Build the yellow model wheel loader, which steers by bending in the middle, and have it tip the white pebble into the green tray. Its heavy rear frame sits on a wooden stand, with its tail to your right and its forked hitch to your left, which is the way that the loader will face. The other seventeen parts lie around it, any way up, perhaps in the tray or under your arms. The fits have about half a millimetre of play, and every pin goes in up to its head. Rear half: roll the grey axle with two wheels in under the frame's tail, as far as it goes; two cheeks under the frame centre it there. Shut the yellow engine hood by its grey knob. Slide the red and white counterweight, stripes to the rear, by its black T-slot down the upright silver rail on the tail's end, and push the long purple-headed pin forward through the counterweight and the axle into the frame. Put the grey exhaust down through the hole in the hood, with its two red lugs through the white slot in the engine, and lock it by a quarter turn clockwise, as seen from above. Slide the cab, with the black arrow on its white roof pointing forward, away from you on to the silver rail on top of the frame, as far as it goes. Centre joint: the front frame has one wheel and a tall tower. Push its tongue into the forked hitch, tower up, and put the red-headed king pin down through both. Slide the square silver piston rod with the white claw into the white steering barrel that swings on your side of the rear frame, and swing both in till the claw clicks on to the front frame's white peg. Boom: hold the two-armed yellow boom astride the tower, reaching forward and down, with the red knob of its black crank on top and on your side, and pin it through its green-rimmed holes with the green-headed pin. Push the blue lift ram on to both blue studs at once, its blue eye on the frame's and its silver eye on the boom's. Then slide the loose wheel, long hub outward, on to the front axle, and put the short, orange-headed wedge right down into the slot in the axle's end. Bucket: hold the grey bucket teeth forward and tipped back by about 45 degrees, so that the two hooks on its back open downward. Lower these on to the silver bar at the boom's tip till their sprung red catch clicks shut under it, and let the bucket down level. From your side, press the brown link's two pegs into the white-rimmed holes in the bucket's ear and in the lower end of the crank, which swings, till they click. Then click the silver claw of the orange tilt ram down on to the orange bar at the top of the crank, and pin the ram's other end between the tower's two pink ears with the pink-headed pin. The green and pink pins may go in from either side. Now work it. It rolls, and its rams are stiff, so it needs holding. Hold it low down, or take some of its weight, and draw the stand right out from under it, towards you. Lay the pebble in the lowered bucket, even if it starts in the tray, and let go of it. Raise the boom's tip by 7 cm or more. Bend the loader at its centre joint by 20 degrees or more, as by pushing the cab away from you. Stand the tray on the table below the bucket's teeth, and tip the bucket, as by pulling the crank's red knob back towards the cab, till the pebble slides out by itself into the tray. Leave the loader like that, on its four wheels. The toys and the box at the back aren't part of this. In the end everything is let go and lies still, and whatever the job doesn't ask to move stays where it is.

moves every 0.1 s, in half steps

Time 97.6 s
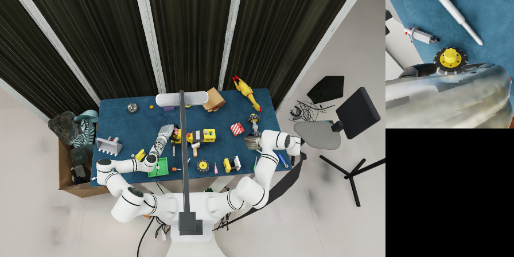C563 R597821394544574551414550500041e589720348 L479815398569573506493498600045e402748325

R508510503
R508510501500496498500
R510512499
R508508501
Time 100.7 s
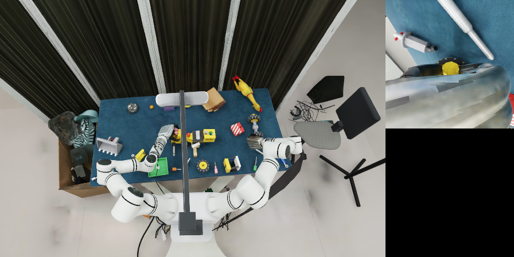C563 R603830398543575551414551498023e594736342 L479815398569573506493498600045e402748325

R500498500500500500482
R500498500500500500482
hold
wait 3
R500484502
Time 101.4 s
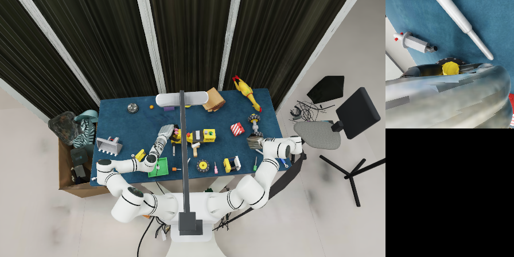C563 R603830398543575551414550498023e594735343 L479815398569573506493498600045e402748325

R500470502
R501460506
R502460504
R502476502
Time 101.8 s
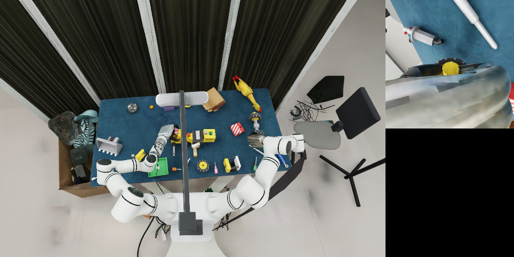C563 R603823398543575551414550498023e593728345 L479815398569573506493498600045e402748325

R502490504
R502498502
hold
hold
R475486492499500508490
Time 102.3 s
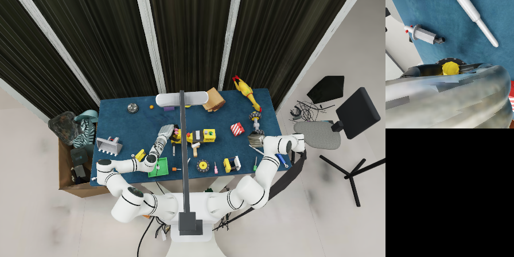C563 R602822397542575551413550498023e593727345 L479815398569573506493498600045e402748325

R449474482501498516490
R441468485500498518490
R441474483500500518490
R437478481502500520490
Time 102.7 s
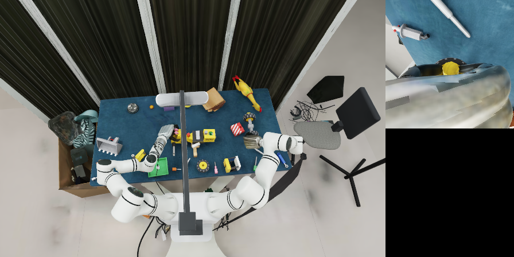C563 R591818393532580551408538497023e591722347 L479815398569573506493498600045e402748325

R439482481500500522490
R439486483500500522490
R433490480502498522490
R436492479500498522490
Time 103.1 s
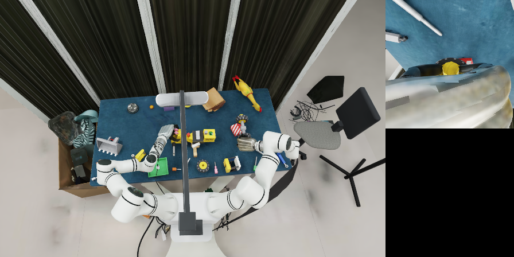C563 R578816388519584551403524496023e591722347 L479815398569573506493498600045e402748325

R438498477500500524490
R436504475500500524490
R438508473498500524490
R440516477500500522490
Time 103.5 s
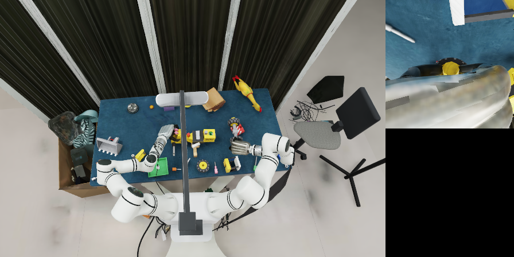C563 R566817383505586551400508496023e591727346 L479815398569573506493498600045e402748325

R442526477500500520490
R448526480500500520490
R469512489501500512490
R474512496
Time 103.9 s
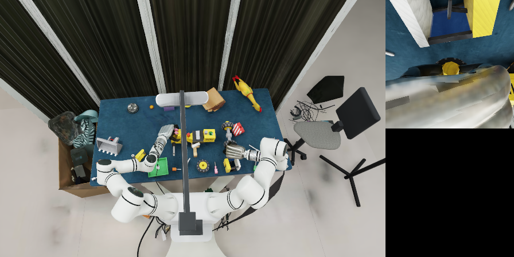C563 R557822379496586551400498496023e591735345 L479815398569573506493498600045e402748325

R472516500
R470518499500500504490e496514498
R478514500e500512496
R484512499
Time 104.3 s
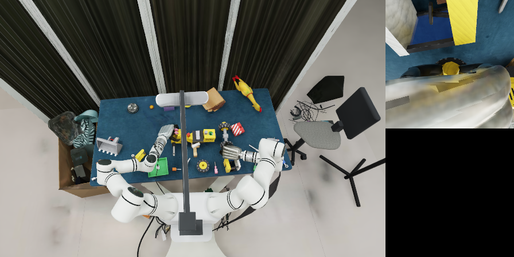C563 R552825379495586551400497496023e590737345 L479815398569573506493498600045e402748325

R484510499
R486508499
R486508501
R484508501
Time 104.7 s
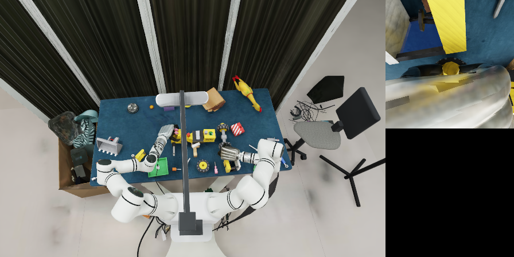C563 R550827379495586551400497496023e589739345 L479815398569573506493498600045e402748325

R486506501
R492502501
R496500502
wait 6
R492502499 L502502500
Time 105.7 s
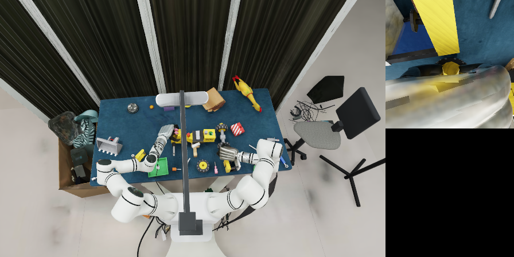C563 R548827379495586551400496496023e588739345 L479815398569573506493498600045e402748325

R484506499500500498490 L502504500
R480508498 L500504500
R484506499498500498490 L500506500
R488504499 L500506498
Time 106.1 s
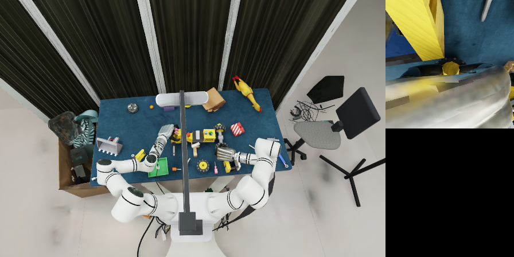C563 R545829379496586551400498496023e586739346 L479815398569572506493498600045e402748325

R488504501 L500508498
R488506501500500498490 L500510498
R486506497 L500510498
R492504499 L500510496
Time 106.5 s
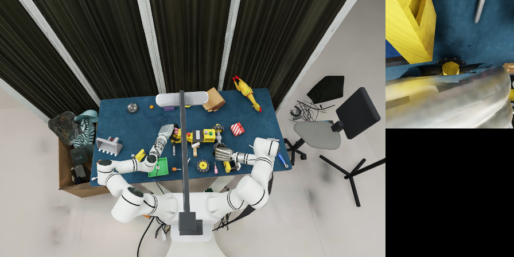C563 R543830379497586551400499495023e585739347 L479815399569572507493497600045e402748325

L500508496
L500508496
L500510496
L498510496
L498508496
L500508494
L500508494
R498500498500502498490 L499508494
R496500496 L497506492
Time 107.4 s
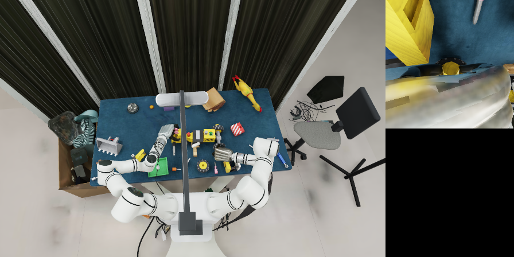C563 R542830378497586551400499496023e585739347 L479815399569572507493497600045e402748325

R496500496498504498490 L497506492
R496498498 L499508492
R494498498500504500490 L499508494
R496500498500506500490 L499506494
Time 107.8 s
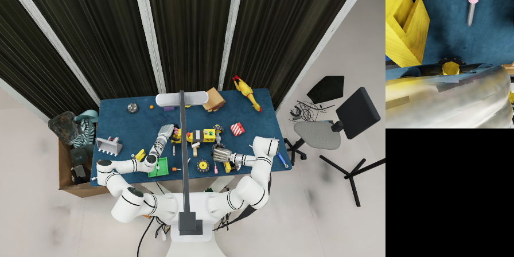C563 R541830378499586550400500499023e584738348 L479815398569572507493497600045e402748325

L499506494
L499508494
L499508494
L499506494
L499506494
L499508494
L499508494
L499506494
L499506494
L499506494
L499506494
L499508494
L498506496
L498506496
R494500500 L500506496
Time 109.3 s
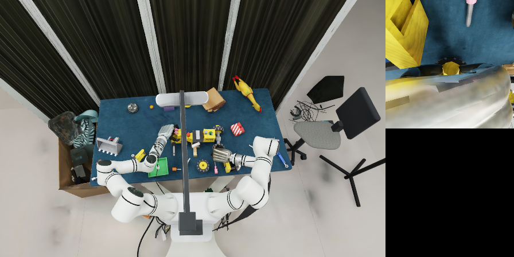C563 R541830377500587550400500500023e584738348 L479815398569572507493497600045e402748325

R488500501 L500506496
R484500501 L498506496
R484500499 L498506496
R482498499502498502490 L500506496
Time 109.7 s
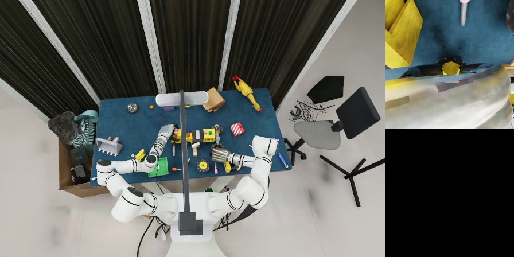C563 R539830378501586550400501501023e583738349 L479816398569572507493498600045e402748325

R480498498 L500506496
R478498498 L500504496
R480498498 L500504496
R480498498 L502504496
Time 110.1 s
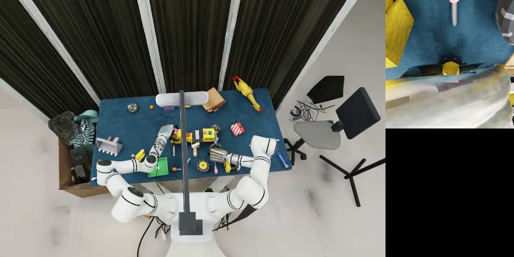C563 R536830378500586551400500500023e582738349 L478816398569572507493498600045e402748325

R480498498500498500490 L502502496
R480498498 L502502496
R482500499 L502502496
R484500499 L502504496
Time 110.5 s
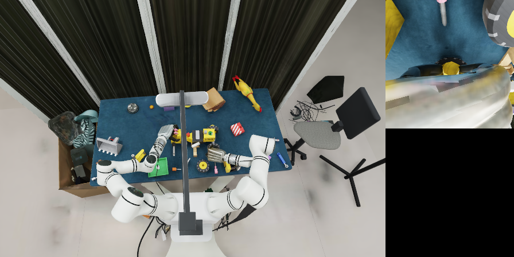C563 R533830378500586551400501499023e580737350 L478816398569572507493498600045e402748325

R484500499 L502504496
R482500499500498502490 L502504498
R482500499 L502504498
R484500499 L502504496
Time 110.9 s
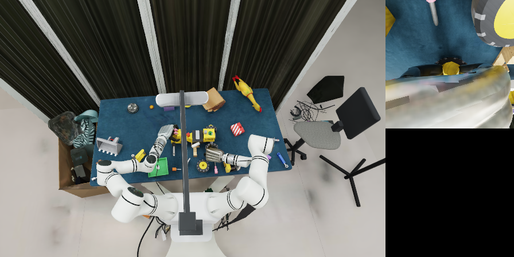C563 R530830378500586551400500499023e579738350 L478816398569572507493498600045e402748325

R484500501 L502504496
R482500500 L502504496
R484500499500498500490 L502504498
R484500499 L502504498
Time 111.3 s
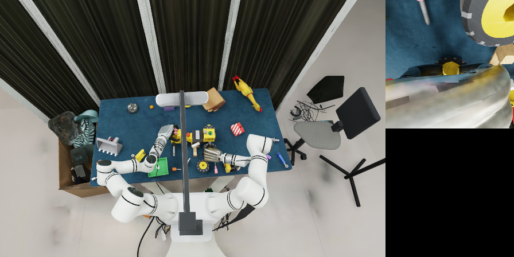C563 R527830378499586551400500498023e577737351 L478816398569572507493498600045e402748325

R482500499 L502502496
R484500497 L502502496
R488500497 L502504498
R488500499 L502504498
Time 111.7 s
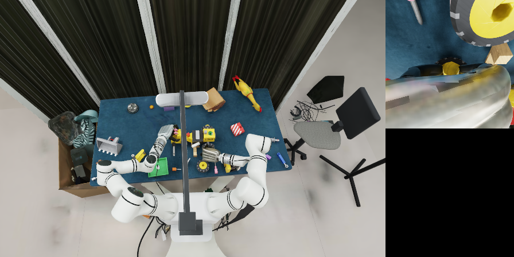C563 R525830378499586551400500498023e576737351 L478816398569572507493498600045e402748325

R486500499 L502502498
R488500497 L502502498
R488500497 L502504496
R488500497 L502504496
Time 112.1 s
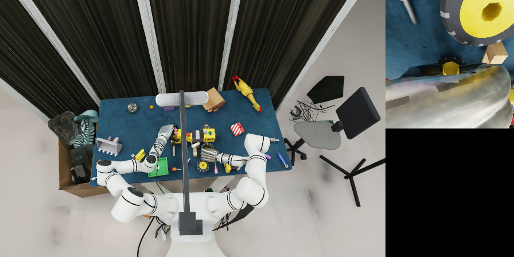C563 R523830378499586551400500498023e575737352 L478816398569572507493498600045e402748325

R486500497 L502502498
R486502497 L502502498
R490502497 L502504498
R500500500500500500490 L502504498
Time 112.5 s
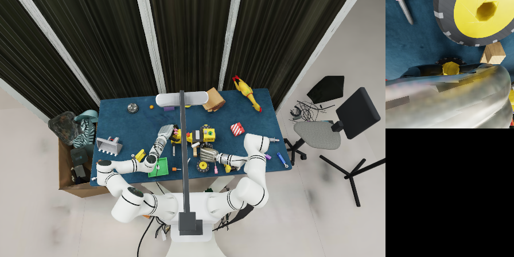C563 R522830378500586551400501499023e574737352 L478816398569573507493498600045e402748325

L502502498
L502502498
L502504496
L502504496
R500500498500496502490 L502502498
R504500498500492502490 L502502498
R500500496500494500490 L502502498
R494500496 L502504498
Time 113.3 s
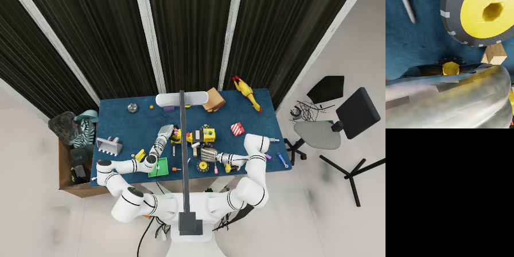C563 R523830379498586551400500496023e575737352 L478816398569573507493498600045e402748325

R492500497 L502504498
R490500497 L502502498
R500500500 L502502498
L502504498
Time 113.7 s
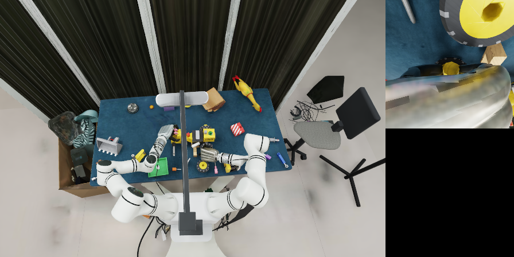C563 R522830379499586551400501496023e574737352 L478816398569573507493498600045e402748325

L502502496
L502502498
L502504498
R498500498 L502504498
R500500496 L502502498
R496500496 L502502498
R494500496 L502502498
